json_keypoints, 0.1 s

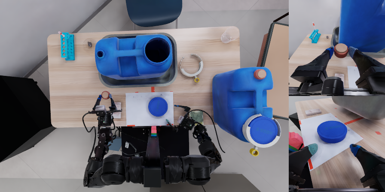R 168 -106 28, 50 79 -35, 85 -53 1, 93. L 288 242 241, 96 4 -29, 4 -100 1, 43. Camera 304 0 1214, -2 5 -100, -3 -100 -4
{"right": {"points": [109.0, -201.3, 70.4, 120.3, -76.2, 27.6, 216.6, -135.8, 28.7]}, "left": {"points": [173.4, 238.0, 276.5, 289.4, 211.1, 241.9, 286.8, 273.8, 241.0]}}

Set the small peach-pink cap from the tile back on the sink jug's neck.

{"right": {"points": [108.9, -201.4, 70.3, 119.9, -76.1, 27.4, 217.0, -136.3, 28.6]}, "left": {"points": [197.4, 237.9, 336.2, 314.6, 216.5, 304.5, 311.2, 272.6, 304.1]}}
